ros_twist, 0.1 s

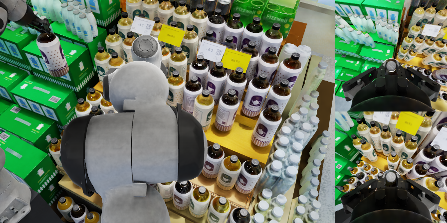R 579 10 297, 50 27 -82, 47 -88 0, 29. L 497 434 425, 56 14 -82, 25 -97 0, 28. Camera -91 -405 996, 58 30 -76, 46 -89 1

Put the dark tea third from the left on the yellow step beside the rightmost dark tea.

right_twist: {linear: {x: -0.030, y: -0.140, z: 0.010}, angular: {x: 0.01, y: 0.00, z: -0.17}}
right_gripper: {position: 0.000}
left_twist: {linear: {x: 0.000, y: 0.000, z: 0.000}, angular: {x: 0.00, y: 0.00, z: 0.00}}
left_gripper: {position: 0.000}
